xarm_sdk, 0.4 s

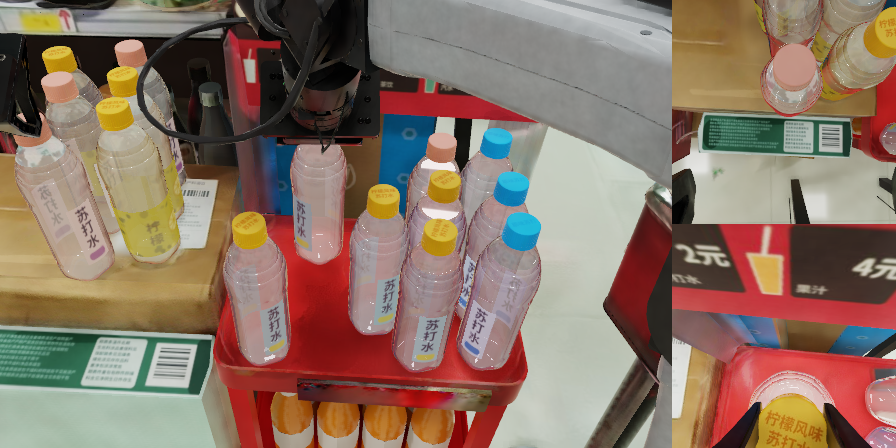R 393 9 226, 65 3 -76, 1 -100 -2, 30. L 281 278 306, 47 -1 -88, 1 -100 1, 98. Camera -85 1 551, 72 -2 -70, -1 -100 1
right.set_servo_cartesian([392.6, 8.9, 225.5, -178.2, -40.5, -0.3])
right.set_gripper_position(256)
left.set_servo_cartesian([280.8, 277.7, 305.8, 179.4, -28.2, 0.6])
left.set_gripper_position(850)

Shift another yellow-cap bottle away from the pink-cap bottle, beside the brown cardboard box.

right.set_servo_cartesian([420.5, 58.5, 233.0, -177.1, -43.4, -2.9])
right.set_gripper_position(156)
left.set_servo_cartesian([280.7, 277.6, 305.9, 179.4, -28.2, 0.6])
